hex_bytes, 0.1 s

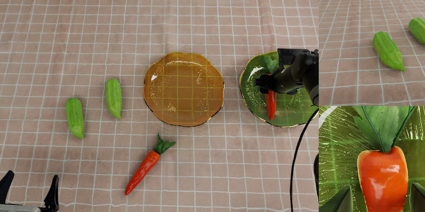R 328 722 294, 1 99 16, 100 0 -4, 50. L -311 620 23, 8 35 93, 99 4 -10, 101. Camera 745, -1 95 32, 100 2 0

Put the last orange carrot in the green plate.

8087F079E80080A7E77DF800800800800800800000
